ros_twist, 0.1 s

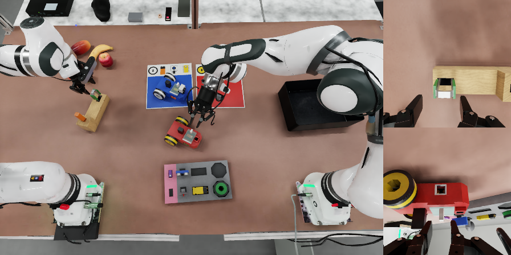R 283 16 101, -73 38 -57, -47 -88 1, 30. L 456 514 142, -1 0 -100, -97 25 2, 57. Camera -56 18 936, 36 1 -93, 0 -100 -2

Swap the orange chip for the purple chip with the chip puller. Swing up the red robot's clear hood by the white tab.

right_twist: {linear: {x: 0.000, y: 0.000, z: 0.000}, angular: {x: 0.00, y: 0.00, z: 0.00}}
right_gripper: {position: 0.030}
left_twist: {linear: {x: 0.000, y: 0.000, z: 0.000}, angular: {x: 0.00, y: 0.00, z: 0.00}}
left_gripper: {position: 0.058}
